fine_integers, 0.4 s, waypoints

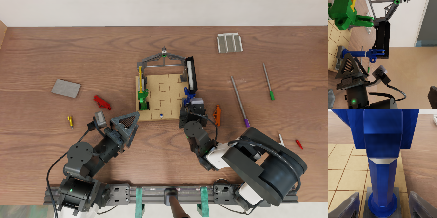R 333 -73 65, 94 8 -32, 8 -100 -1, 48. L 223 118 204, 74 -65 -18, 10 -15 98, 92. Camera 62 32 784, 33 -1 -94, 0 -100 0
33336,-7321,6461,-25040,-881,-17984,4767,22265,11805,20393,16526,7039,6554,9224

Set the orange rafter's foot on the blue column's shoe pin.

29167,-7629,8999,-25045,-784,-17975,4999,22271,11809,20419,16522,7041,6570,9231
